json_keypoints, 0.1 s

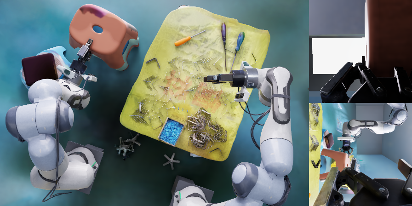R 580 -125 276, -34 94 0, 0 0 100, 88. L 589 438 98, 99 -14 0, 0 -1 -100, 46. Camera 410 51 1592, 0 0 -100, 33 -94 0
{"right": {"points": [621.1, -237.3, 276.2, 579.9, -124.5, 222.4, 580.1, -124.6, 330.4]}, "left": {"points": [469.7, 454.7, 97.3, 588.6, 437.8, 64.4, 588.5, 438.4, 130.8]}}

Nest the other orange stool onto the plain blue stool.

{"right": {"points": [621.2, -237.3, 276.3, 580.0, -124.5, 222.6, 580.2, -124.6, 330.3]}, "left": {"points": [472.0, 455.1, 69.6, 591.1, 440.3, 56.3, 591.1, 440.3, 82.5]}}
